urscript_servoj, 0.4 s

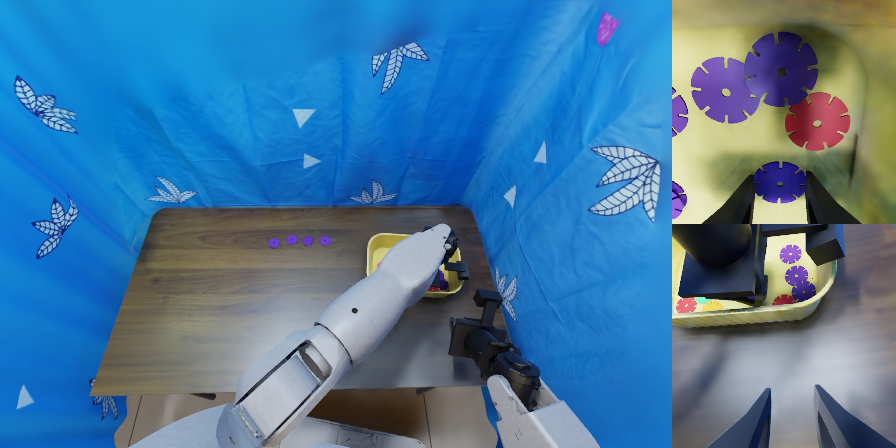R joints 24 -24 17 119 -41 -41 -26, 401 -161 116, 64 16 -75, 9 -99 -14, 27. L joints 21 -3 -38 -64 -74 38 79, 532 -87 15, 2 -1 -100, -100 -5 -1, 30. Torso joints -182. Base. Head 10 58. Camera 147 69 844, 53 9 -84, 18 -98 0
servoj([0.4266, -0.4248, 0.2901, 2.0766, -0.7123, -0.7088, -0.4602]) # right
rq_move(179) # right
servoj([0.3595, -0.0600, -0.6588, -1.1121, -1.2888, 0.6645, 1.3769]) # left
rq_move(169) # left
set_torso([-0.182])
set_base([0.000, 0.000, 0.0000])
set_head([0.1784, 1.0043])

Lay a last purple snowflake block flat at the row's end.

rq_move(175) # right
servoj([0.3540, -0.0463, -0.6735, -1.1427, -1.3054, 0.6820, 1.4230]) # left
rq_move(184) # left
set_base([0.000, 0.000, 0.0001])
